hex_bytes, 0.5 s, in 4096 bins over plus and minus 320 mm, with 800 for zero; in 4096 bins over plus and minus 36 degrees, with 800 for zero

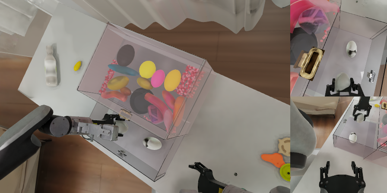R -138 725 -164, -77 63 9, 11 -1 99, 68. L -409 770 -10, 34 94 -4, -12 0 -99, 49. Camera 847, -37 92 12, 93 37 0

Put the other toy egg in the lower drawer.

8008008008008008000008898338F27B37DC8E0E8C
